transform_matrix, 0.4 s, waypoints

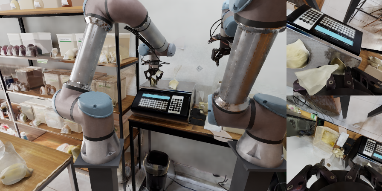R 406 -307 398, 36 -22 -91, 2 97 -23, 88. L 657 81 207, 11 0 -99, -4 100 0, 41. Camera -543 124 578, 93 3 -37, 3 -100 0
right matrix: -0.932 0.020 0.361 0.406 -0.066 0.972 -0.224 -0.307 -0.355 -0.233 -0.905 0.398; gripper: 0.088
left matrix: -0.993 -0.044 0.107 0.657 -0.044 0.999 0.001 0.081 -0.106 -0.004 -0.994 0.207; gripper: 0.041

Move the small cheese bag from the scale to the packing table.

right matrix: -0.933 0.019 0.360 0.406 -0.067 0.972 -0.225 -0.307 -0.354 -0.234 -0.905 0.398
left matrix: -0.993 -0.053 0.101 0.641 -0.054 0.999 0.002 0.088 -0.101 -0.003 -0.995 0.249; gripper: 0.002
